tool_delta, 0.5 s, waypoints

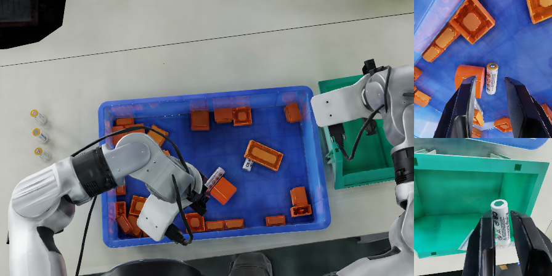R 241 822 280, -3 97 25, -27 -25 93, 14. L -19 873 138, 22 97 4, -76 14 64, 25. Camera 932, 0 97 26, 100 0 0

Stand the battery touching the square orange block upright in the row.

R500500500500500500486 L496502539500499500499
